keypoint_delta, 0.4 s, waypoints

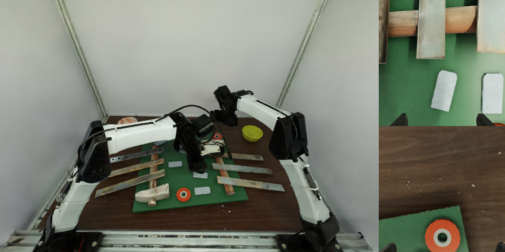R 174 540 684, -4 88 47, 100 7 -6, 88. L 52 548 420, 31 95 8, 10 5 -99, 62. Camera 665, 1 63 77, 100 -1 0

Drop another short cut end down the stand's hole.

R497505492497512480506508481 L515517447479504485475511494
